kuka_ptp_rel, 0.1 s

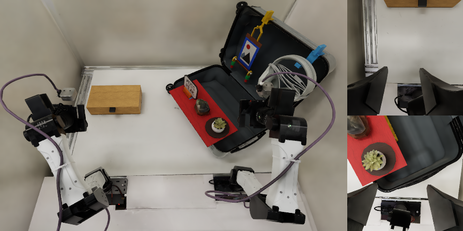R joints -9 54 82 -76 -7 -7, 190 -316 304, 68 1 -73, 2 -100 0, 86. L joints 30 55 76 -73 18 22, 191 369 278, 67 3 -74, 4 -100 -1, 54. Camera -180 5 950, 52 -2 -86, -2 -100 2

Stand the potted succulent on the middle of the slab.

R: PTP_REL {A1 -0.02, A2 0.17, A3 0.23, A4 -0.16, A5 -0.02, A6 -0.14}
R: GRIP(86.4)
L: GRIP(55.0)
